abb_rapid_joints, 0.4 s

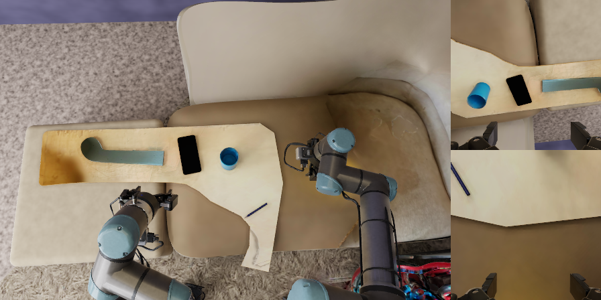R joints 81 -75 100 -115 -85 74, 583 -182 143, 1 9 -100, 99 12 2, 87. L joints 73 -126 113 -103 -81 -15, 375 319 403, 46 3 -89, -1 100 2, 88. Camera 243 96 1340, 29 3 -96, 11 -99 0
T_ROB_R: MoveAbsJ [81.3,-74.7,99.5,-114.6,-85.2,74.5], vmax, fine, tool0;
T_ROB_R: g_MoveTo 87.4;
T_ROB_L: MoveAbsJ [73.3,-125.6,112.6,-103.1,-81.0,-14.8], vmax, fine, tool0;
T_ROB_L: g_MoveTo 87.6;

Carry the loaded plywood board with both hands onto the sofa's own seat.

T_ROB_R: MoveAbsJ [88.4,-64.7,97.1,-118.1,-88.2,96.5], vmax, fine, tool0;
